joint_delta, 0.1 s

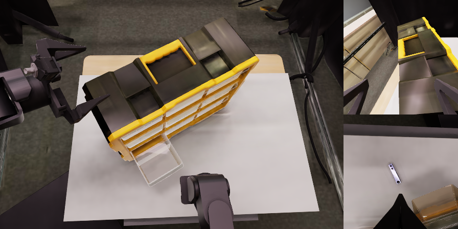R joints -92 23 109 -80 83 -4 -71, 497 -79 97, -3 6 -100, -85 53 6, 0. L joints 92 -55 -82 137 38 62 -81, 426 223 375, 94 1 -35, -11 -94 -31, 99. Camera 412 -41 776, 22 25 -94, 82 -58 4

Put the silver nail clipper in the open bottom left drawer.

R507498502510517469505536
